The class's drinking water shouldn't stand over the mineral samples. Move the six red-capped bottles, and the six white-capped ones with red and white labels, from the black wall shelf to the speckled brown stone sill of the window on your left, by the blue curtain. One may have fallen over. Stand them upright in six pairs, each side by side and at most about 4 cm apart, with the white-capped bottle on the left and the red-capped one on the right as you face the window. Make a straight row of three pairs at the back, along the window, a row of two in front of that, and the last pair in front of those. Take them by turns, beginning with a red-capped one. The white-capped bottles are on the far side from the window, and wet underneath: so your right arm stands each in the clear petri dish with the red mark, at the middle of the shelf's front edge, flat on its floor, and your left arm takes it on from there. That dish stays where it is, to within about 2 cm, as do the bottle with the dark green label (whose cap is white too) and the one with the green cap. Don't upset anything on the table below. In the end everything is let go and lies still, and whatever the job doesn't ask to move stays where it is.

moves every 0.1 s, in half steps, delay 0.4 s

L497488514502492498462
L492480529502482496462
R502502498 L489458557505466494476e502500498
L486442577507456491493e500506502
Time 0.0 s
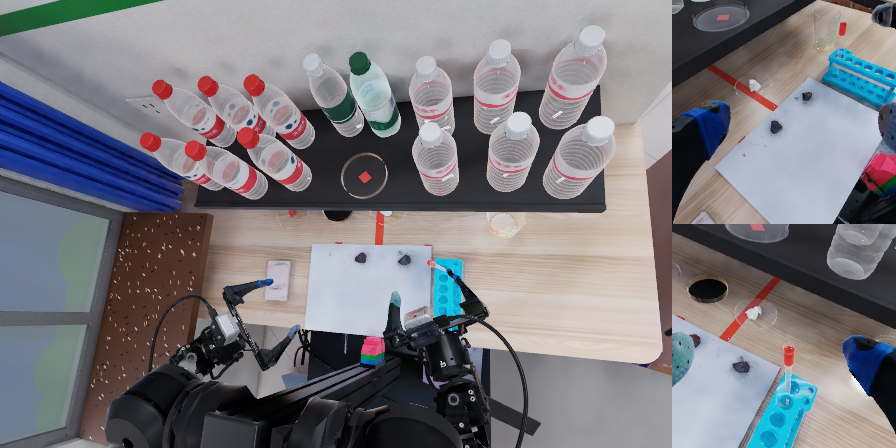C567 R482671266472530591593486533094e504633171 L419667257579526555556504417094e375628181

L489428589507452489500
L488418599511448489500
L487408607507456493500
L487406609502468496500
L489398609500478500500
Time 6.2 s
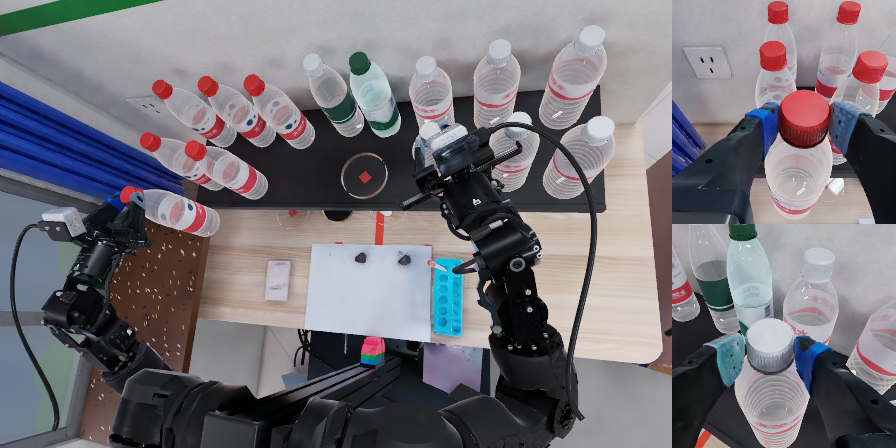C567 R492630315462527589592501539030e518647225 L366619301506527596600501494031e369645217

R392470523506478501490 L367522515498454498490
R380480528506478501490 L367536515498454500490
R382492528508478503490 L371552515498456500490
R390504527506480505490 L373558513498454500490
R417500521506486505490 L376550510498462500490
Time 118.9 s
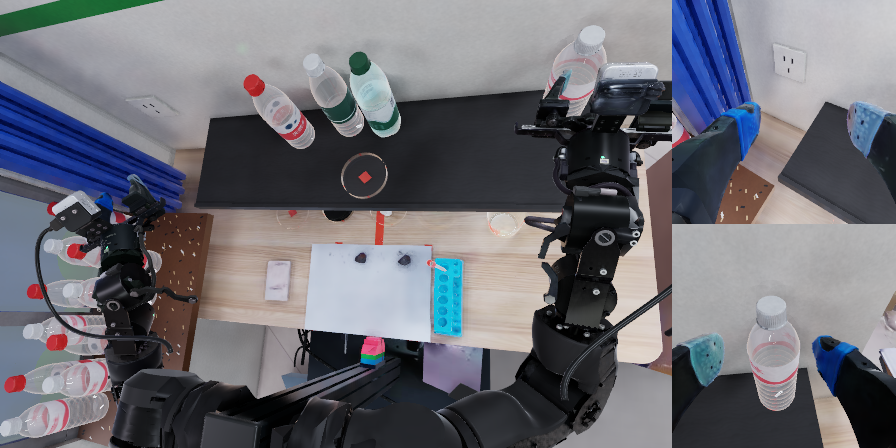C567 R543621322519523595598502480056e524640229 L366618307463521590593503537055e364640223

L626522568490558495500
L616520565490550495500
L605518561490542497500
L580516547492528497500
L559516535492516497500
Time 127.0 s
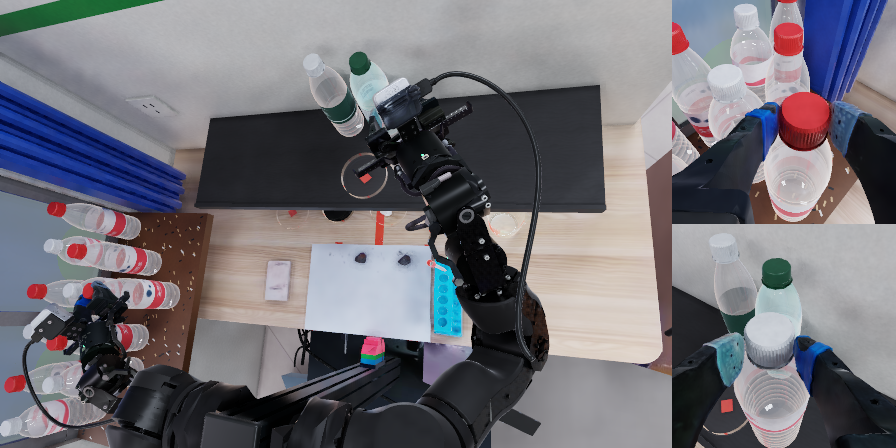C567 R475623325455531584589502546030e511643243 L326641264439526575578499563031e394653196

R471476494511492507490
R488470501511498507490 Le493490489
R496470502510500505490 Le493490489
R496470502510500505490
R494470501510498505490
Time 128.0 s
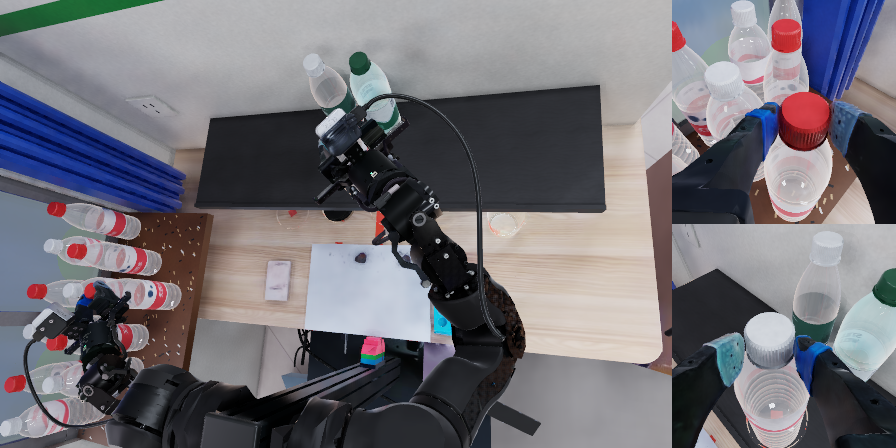C567 R455627320440530575578502562030e506646244 L327642264440527575578500562031e393650192

hold
hold
hold
hold
R498510504 L500510500
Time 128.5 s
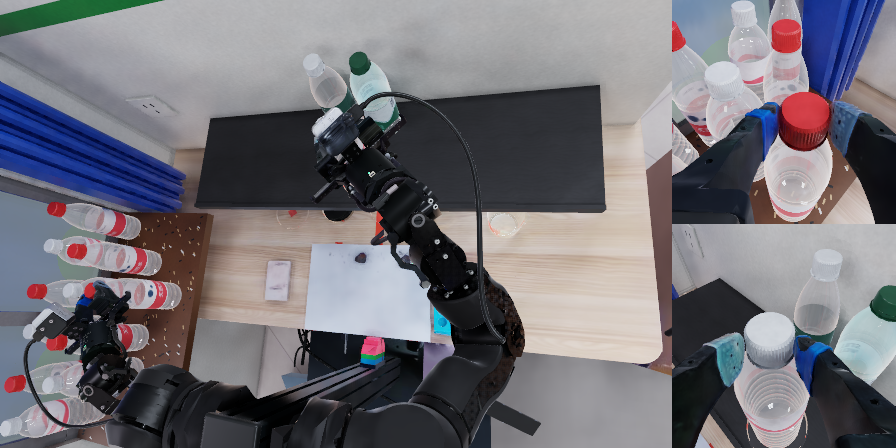C567 R455624320440526575578501562030e505646245 L327642264440527575578499562031e393650192

R497518506 L500522500
R496532504 L500524498498498500526
R498544500 L500520496498498498526
R498542500 L507494489500498498521e500486478
R500536500 L514494479493498493505e499476468
R500526500496500500527 L524482478490502495500
R500516498496500500527 L529476482492506495500
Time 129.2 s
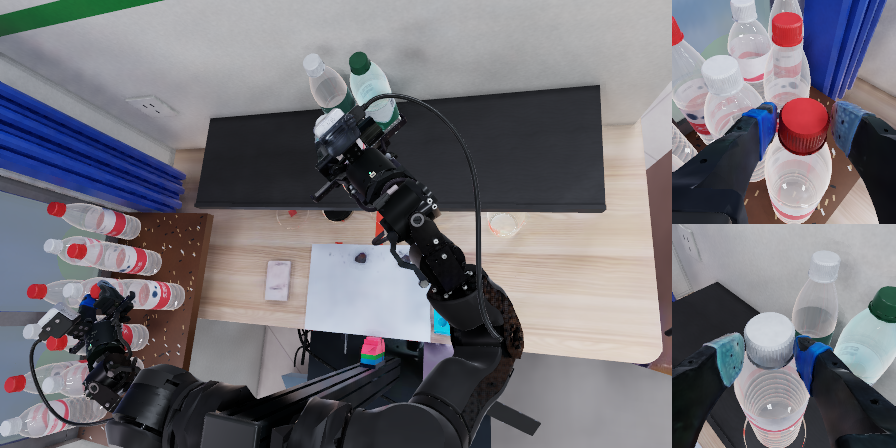C567 R455626321440524576578500562030e505647244 L326643264439524576578500563043e394650191

R509498489496500498521 L535492513492516497500
R516502481489500493500 L540508543492524497500e473482492
R536488471491502491500 L557516582492540495500e450482506
R551484464491504491500 L567518601490548495500
R585496455491510493500 L573516608490550495500
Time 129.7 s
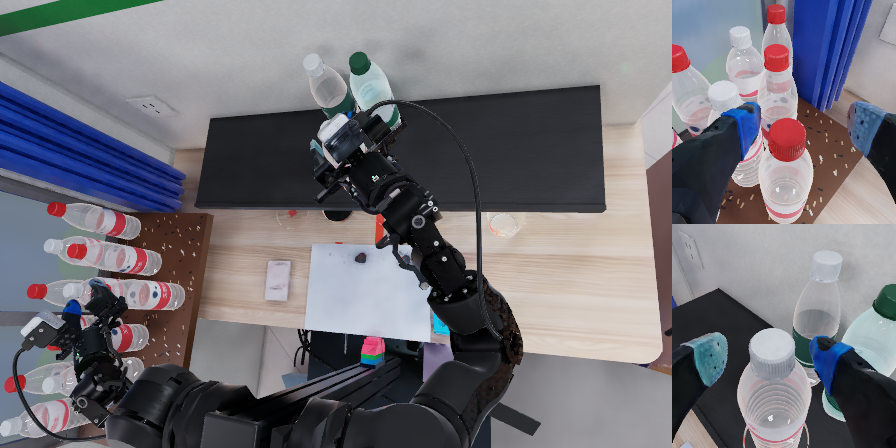C567 R454626321438520576578501563053e505648241 L331633263442521578580499560055e392646187

R608514449489516493500 L577510608492552497500
R628534445485526491500 L589508599492550497500
R632536441485530493500 L594508590492546497500
R624538443485532493500 L605506580492544499500
R614538448485534493500 L612504569492540499500
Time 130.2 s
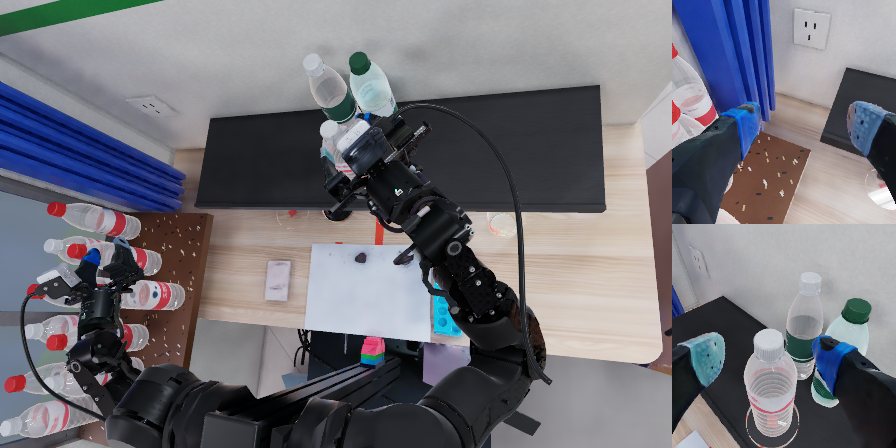C567 R466615312440517578580500561055e512646237 L348631286476522595597501525055e378643193

R585538459486526495500 L621502554492540499500
R560538471486518495500 L626502542492540501500
R529538484484508495500 L629502527492540503500
R511534493484502497500 L632502515492542503500e469452565
R502534498486498497500 L635500503492540503500e480458568
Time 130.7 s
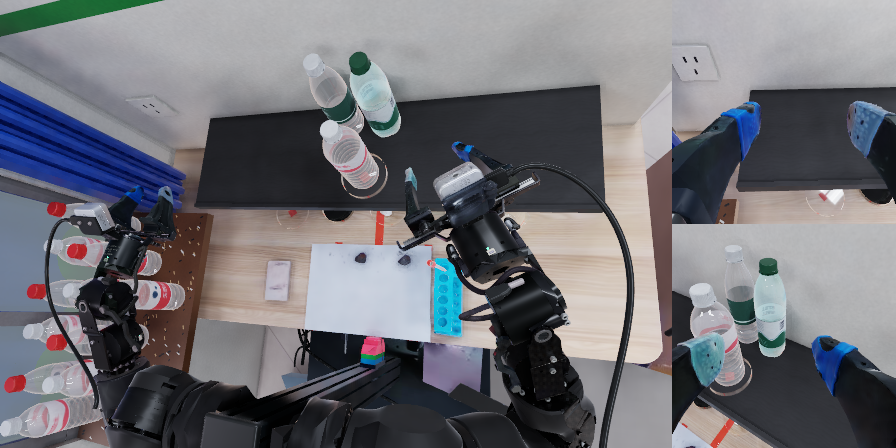C567 R495615299462517591592501538055e521646216 L376627307517522596599501483055e364637209

R504534500486500497500 L634500497492538505500
R504534498486500497500 L638498490494538502500
R504534498486500497500 L638496490496538502500
R504522500490500499500 L632500491496532502500
R502514500494500499500 L622502494496526502500
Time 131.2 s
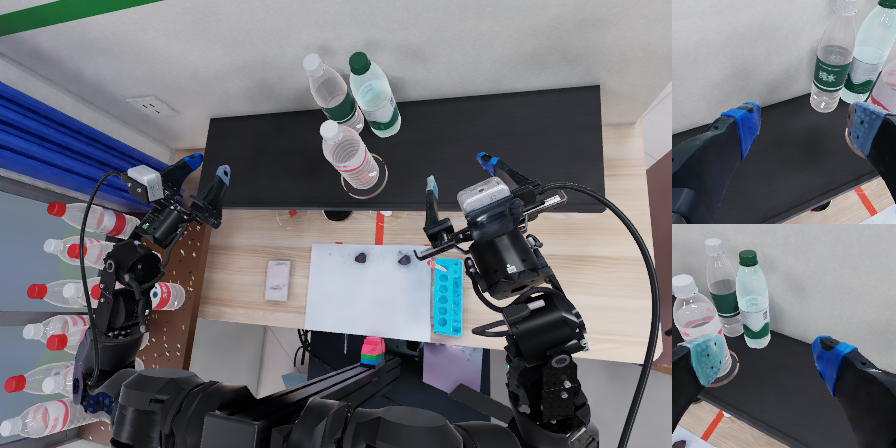C567 R500615296467518593594500534055e520646212 L409624313550524584586501449055e358629226

R502508500 L588508499496518502500
R500506500 L562512503494512504500
L529514506495504506500
L512514501494502504500
L502516502494500504500
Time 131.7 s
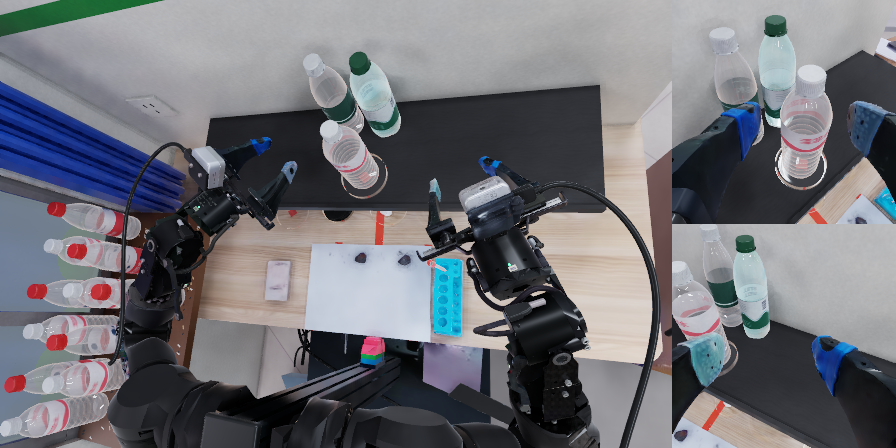C567 R501618296467523592594501534055e520646211 L441621310571522567569500427055e368635246

L502516502494500504500
L502516502494500504500
L502516500494500504500
L502510500
L502506500
L502504500
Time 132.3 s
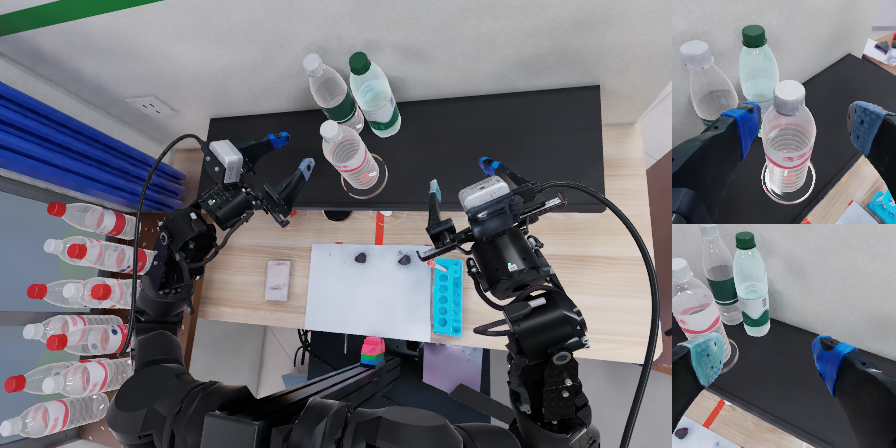C567 R501619296467524591594501534055e520646211 L446621311573523564566500425055e372636250

hold
hold
hold
L509510513
L518520525
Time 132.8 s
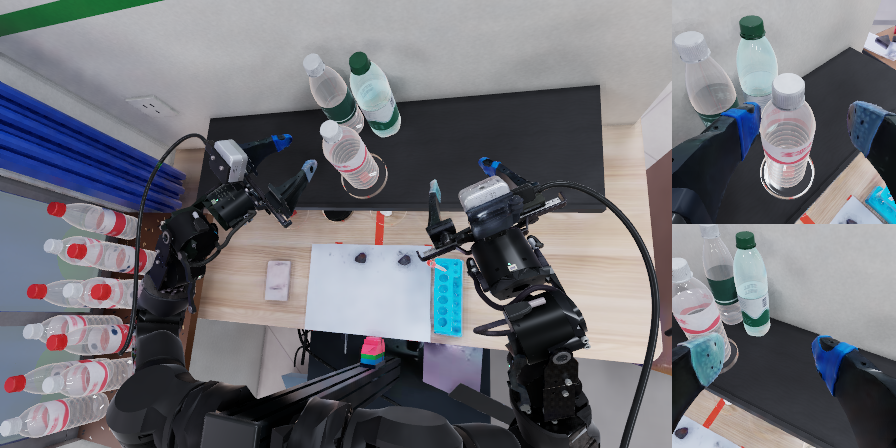C567 R501619296467524591594501534055e520646211 L447622311573526564566500425055e373637251

L533532539
L544538548
L540530541500502500493
L531518530500502500493
L517504515502500500460
L508500503500500500460
L502498500500502500464
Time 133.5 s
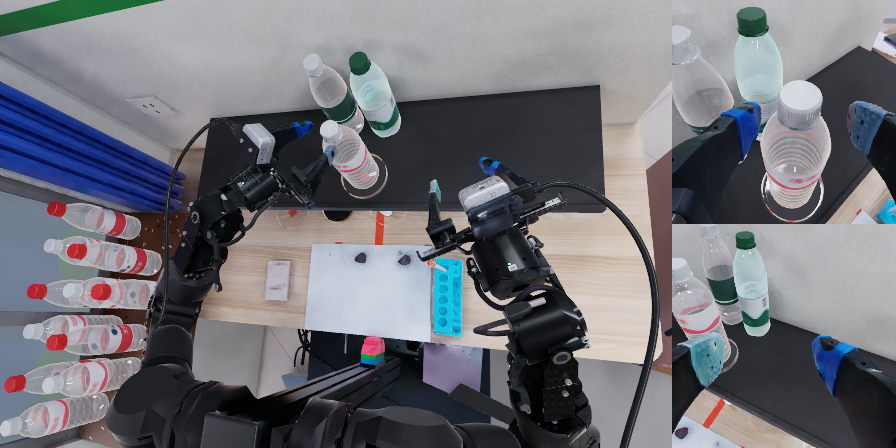C567 R501619296467524591594501534055e520646211 L453629319572527564567500425054e379639254

L502496498500502500470
L502482498504502496470
L502468498505502494470
L502458498505500494490
L502442500507500491490
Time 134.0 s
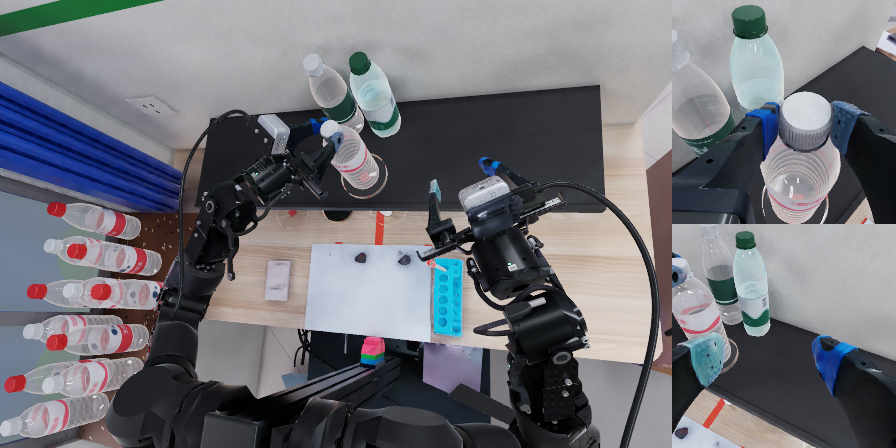C567 R501619296467524591594501534055e520646211 L456631323572527564567500425030e383639257

L502436500507502491490
L502434502509500493490
L502450502508500495490
L502464500504502498490
L502468500
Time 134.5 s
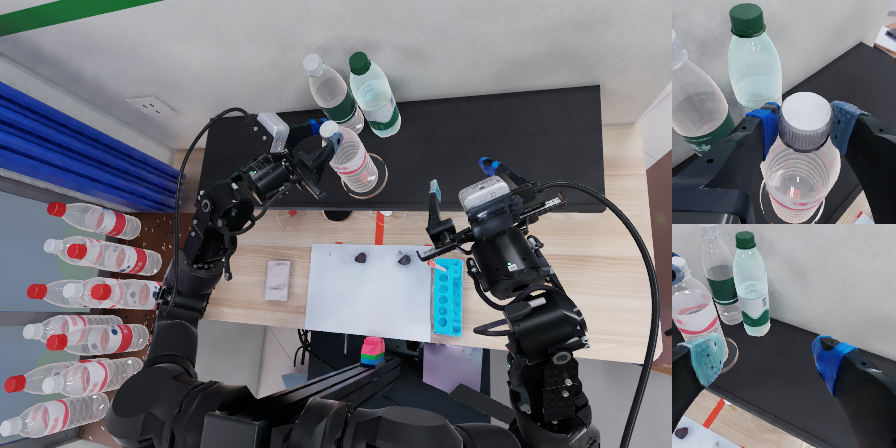C567 R501619296467524591594501534055e520646211 L456629322572529563566499425030e383638258

L502468504507500493490
L502468504509500493490
L502468502507500493490
L502468502507500493490
L502474502507500493490
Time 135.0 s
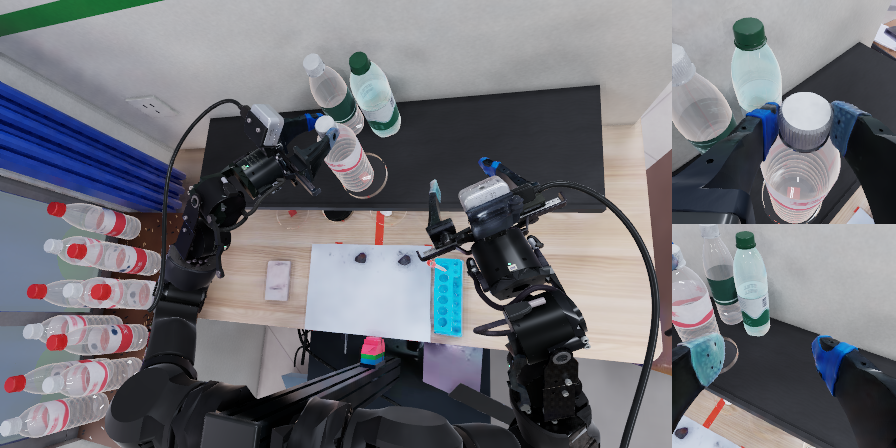C567 R501619296467524591594501534055e520646211 L456626322571532562566500425030e384636260

L502484500506500496490
L502494500
L500496500
hold
hold
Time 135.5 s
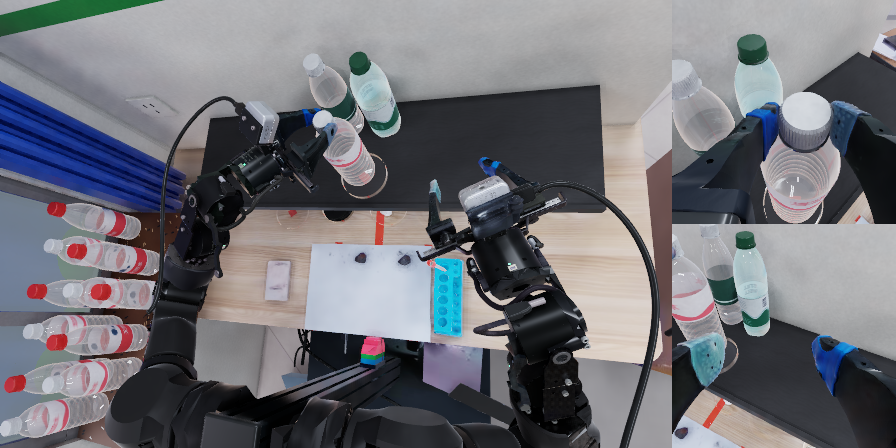C567 R501619296467524591594501534055e520646211 L456623322572528563566500425030e384636260

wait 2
L482500496500498500490
L461500491500494500490
L422506482498488500490
L398512476496482502490
L377510470498474502490
L367508465498470502490
L364508463498466502490
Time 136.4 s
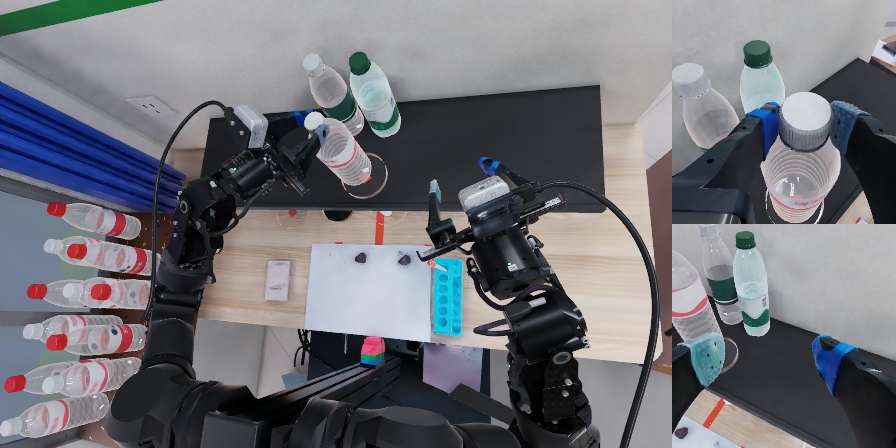C567 R501619296467524591594501534055e520646211 L452621321571526565568500426030e380635257

L362508463498462502490
L364510463498458504490e458472385
L366512461497456506490e497514396
L362512459496452502490
L358512456496450500490
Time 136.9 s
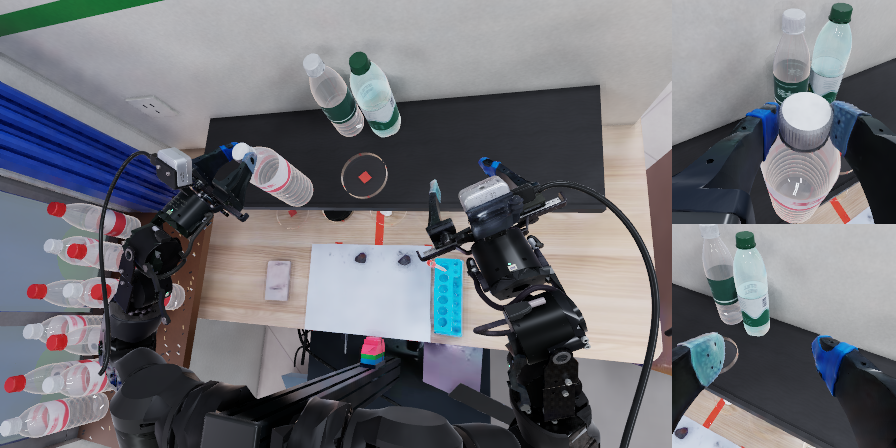C567 R501619296467524591594501534055e520646211 L420621313552525582584499446030e362633236

L361512451496452500490
L369514447496456502490
L378526436496458502490
L387538425496460500490
L410552407494470501490
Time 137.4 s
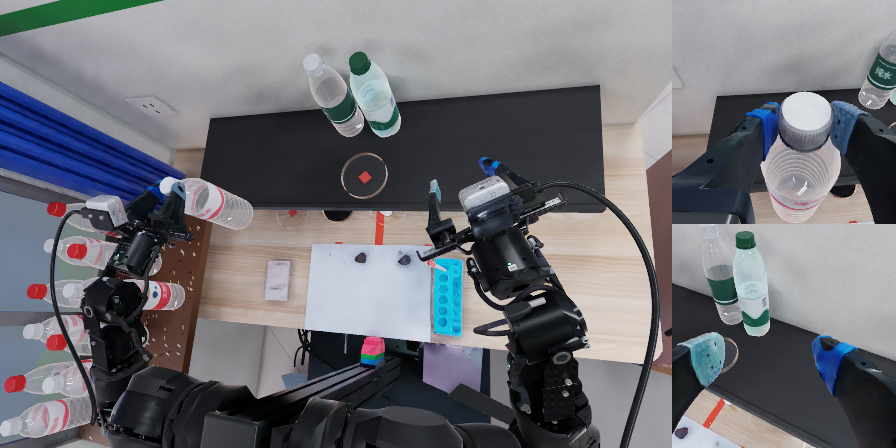C567 R501619296467524591594501534055e520646211 L385621303515526595599499485030e363637211

L427556394494478501490
L448556382496482500490
L464554377496484498490
L466544376498476496490e606454423
L460536377498466496490e597440436
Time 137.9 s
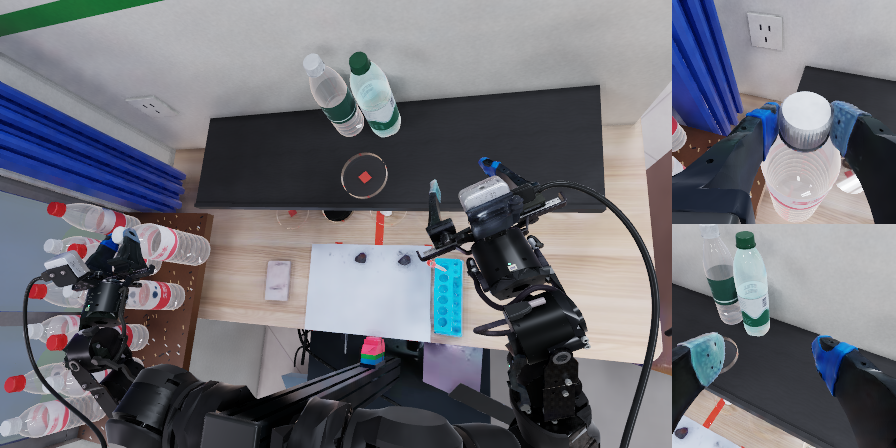C567 R501619296467524591594501534055e520646211 L357628284482525595598500518030e380644194

L449522396496458498490
L439516413496448496490
L425502444500450498490e497480486
L417498471500454500490e459482485
L434508498496472500490
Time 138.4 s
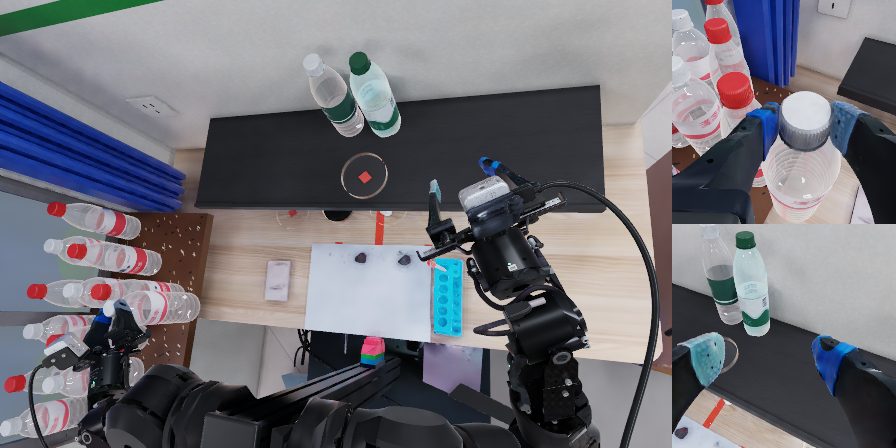C567 R501619296467524591594501534055e520646211 L346638253459526588591500542030e406639177

L449522510496484498490
L473532514
L493536509e483478485
L500524504e490472481
L502514502494504499490
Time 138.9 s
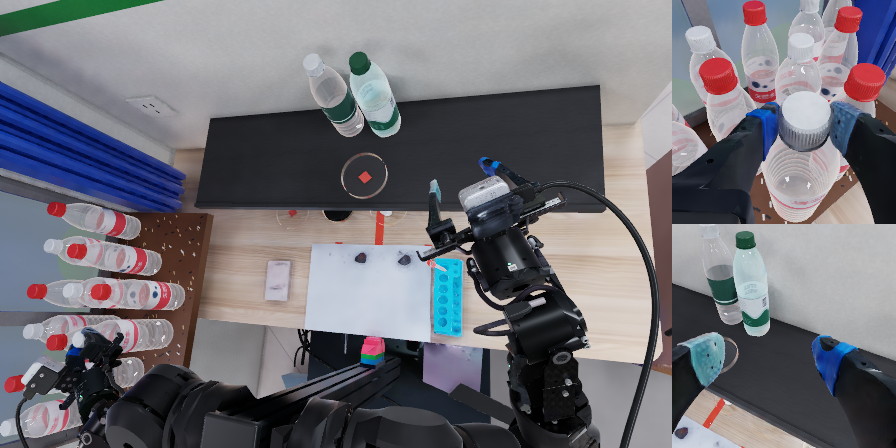C567 R501619296467524591594501534055e520646211 L327639242428526564566500575030e405637175

L500504502
L500500504
L500502504
L500502504
hold
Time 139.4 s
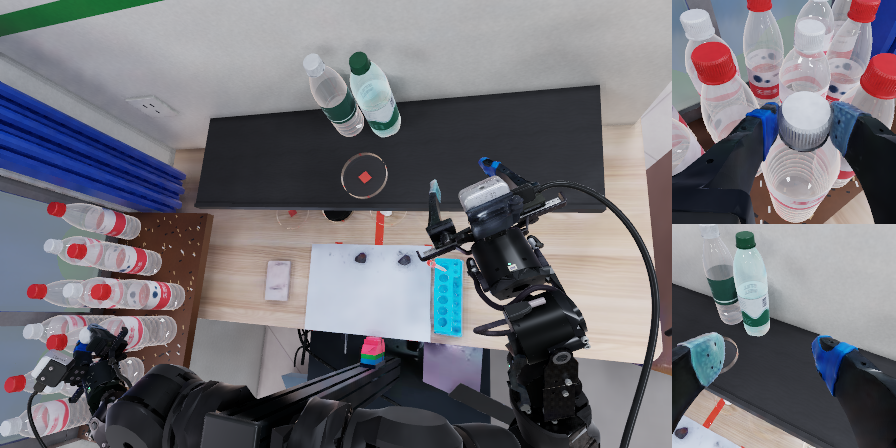C567 R501619296467524591594501534055e520646211 L325644243427526563565499576030e402636175

hold
hold
hold
hold
L500510502
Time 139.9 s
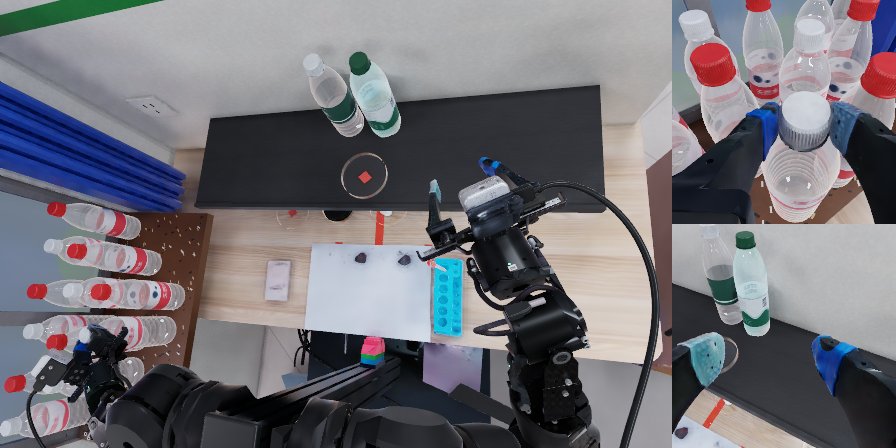C567 R501619296467524591594501534055e520646211 L325644243427527563565500576030e402636175

L500522500
L500522500500500500527
L500514498502498500527e495484490
L509494491502498500522e500470482
L520496480493498491505
L525482482493500493500
L525476482494500495500
